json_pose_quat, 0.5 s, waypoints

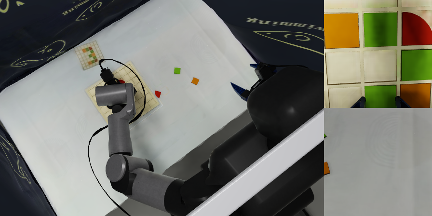R 244 -215 126, 80 13 -58, 13 -99 -4, 102. L 474 189 19, 20 -11 -97, -3 -99 11, 24. Camera 89 283 1415, 18 -14 -97, -60 -80 0
{"right": {"position": [0.244, -0.215, 0.126], "rotation": [0.048, -0.887, -0.049, -0.456], "gripper": 0.102}, "left": {"position": [0.474, 0.189, 0.019], "rotation": [0.054, 0.993, -0.008, 0.101], "gripper": 0.024}}

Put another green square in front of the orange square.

{"left": {"position": [0.474, 0.187, 0.020], "rotation": [0.055, 0.993, -0.012, 0.100], "gripper": 0.034}}
